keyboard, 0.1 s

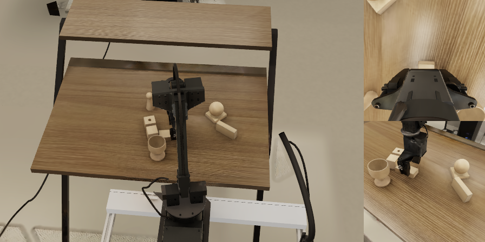R -29 1063 934, 0 100 1, 8 1 -100, 47. Camera 1091, -1 74 67, 100 1 0

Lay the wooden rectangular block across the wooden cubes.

> f3 s1 x1
